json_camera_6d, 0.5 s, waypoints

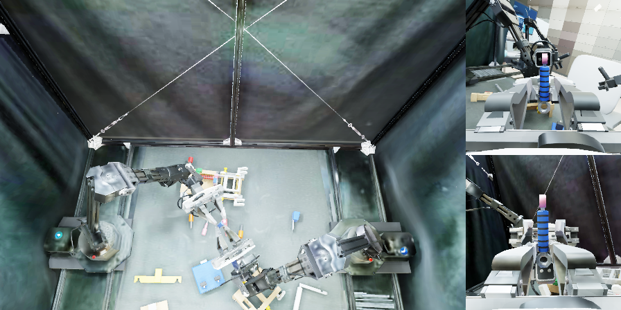R -40 240 1043, -41 -91 0, 81 -37 46, 13. L -45 207 1029, 57 69 -44, -81 37 -45, 30. Camera 1236, 3 -44 -90
{"right": {"position": [-0.040, 0.240, 1.043], "rotation": [0.416, -0.192, -0.889, 0.810, -0.365, 0.458], "gripper": 0.013}, "left": {"position": [-0.045, 0.207, 1.029], "rotation": [0.149, -0.616, -0.774, -0.810, 0.373, -0.453], "gripper": 0.030}}

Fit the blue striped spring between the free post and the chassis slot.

{"right": {"position": [-0.040, 0.240, 1.043], "rotation": [0.416, -0.192, -0.889, 0.810, -0.365, 0.458], "gripper": 0.000}, "left": {"position": [-0.038, 0.216, 1.020], "rotation": [0.141, -0.613, -0.778, -0.813, 0.377, -0.444], "gripper": 0.031}}
